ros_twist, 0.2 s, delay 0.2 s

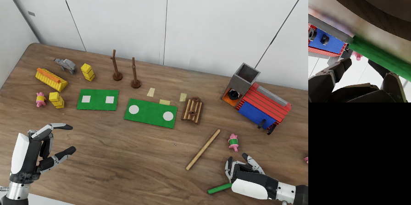R 415 -267 33, 94 24 -25, -33 81 -47, 29, tips -9 130 178, -6 181 173, -12 129 110, -34 125 105, -51 127 109. L 313 218 196, 50 -83 -25, 65 17 74, 50, tips 56 120 171, 51 191 164, 41 132 105, 62 129 97, 78 128 96. Camera 169 -42 764, 46 10 -88, 22 -98 0

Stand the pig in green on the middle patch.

right_twist: {linear: {x: 0.037, y: 0.010, z: -0.004}, angular: {x: -0.01, y: 0.00, z: 0.01}}
right_gripper: {position: 0.036}
right_thumb: {thumb_x: 0.000, thumb_y: 0.000, thumb_z: 0.000}
right_index: {index_x: 0.000, index_y: 0.000, index_z: 0.000}
right_middle: {middle_x: 0.000, middle_y: 0.000, middle_z: 0.000}
right_ring: {ring_x: 0.000, ring_y: 0.000, ring_z: 0.000}
right_little: {little_x: 0.000, little_y: 0.000, little_z: 0.000}
left_twist: {linear: {x: 0.000, y: 0.000, z: 0.000}, angular: {x: 0.00, y: 0.00, z: 0.00}}
left_gripper: {position: 0.050}
left_thumb: {thumb_x: 0.000, thumb_y: 0.000, thumb_z: 0.000}
left_index: {index_x: 0.000, index_y: 0.000, index_z: 0.000}
left_middle: {middle_x: 0.000, middle_y: 0.000, middle_z: 0.000}
left_ring: {ring_x: 0.000, ring_y: 0.000, ring_z: 0.000}
left_little: {little_x: 0.000, little_y: 0.000, little_z: 0.000}
